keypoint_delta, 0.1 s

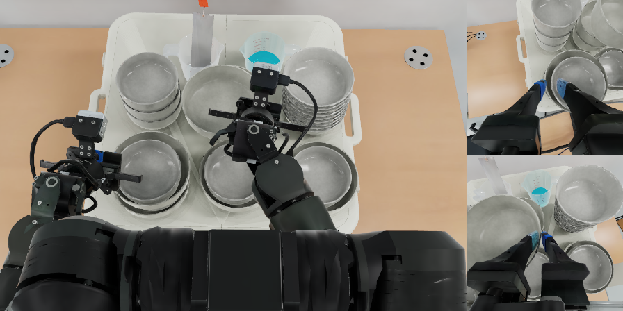R 55 836 483, 11 70 70, 98 2 -18, 4. L -212 834 381, 13 76 64, 98 -2 -18, 19. Camera 981, 1 91 42, 100 -1 0

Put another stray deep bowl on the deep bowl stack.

R500500500505500499496500501 L501502499505502497496502500
